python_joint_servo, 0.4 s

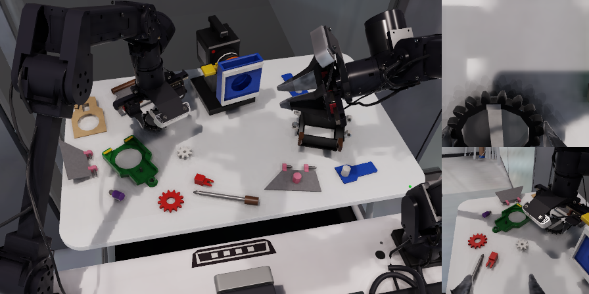R joints 2 69 36 -19 -68 -53, 245 -137 196, 19 93 -32, 98 -20 0, 37. L joints -26 134 109 -60 -3 128, 420 92 21, 0 1 -100, -42 91 1, 68. Camera -271 78 698, 64 -12 -76, -19 -98 0
right.servo_j([0.040, 1.204, 0.634, -0.340, -1.179, -0.920])
right.gripper.move(0.037)
left.servo_j([-0.459, 2.342, 1.901, -1.056, -0.057, 2.237])
left.gripper.move(0.068)

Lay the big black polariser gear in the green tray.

right.gripper.move(0.036)
left.servo_j([-0.454, 2.241, 1.828, -1.083, -0.049, 1.936])
left.gripper.move(0.056)
